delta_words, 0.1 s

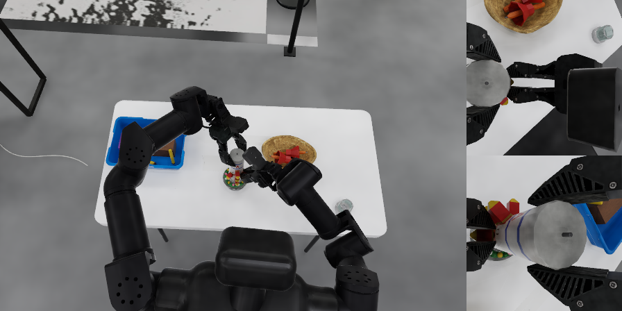R 62 1156 485, -42 83 35, 63 0 77, 16. L 31 1070 512, 37 88 -31, -64 -1 -77, 56. Camera 1298, 1 90 44, 100 -1 0

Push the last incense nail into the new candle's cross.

R close 12 L right 2 near 2 tipaway 0 close 13
